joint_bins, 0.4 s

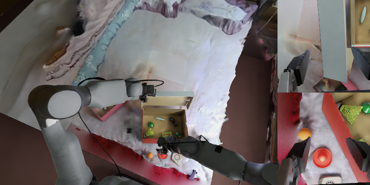R joints 46 53 -109 118 76 -25 -8, 335 -21 170, 3 40 -91, 100 -8 0, 58. L joints -80 -69 129 -104 -95 22 11, 567 156 345, 44 -9 -89, -86 -33 -39, 65. Camera 120 29 1289, 41 17 -90, 38 -93 0

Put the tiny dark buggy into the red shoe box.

127 156 139 109 135 130 115 145 128 128 128 128 128 128 128 162
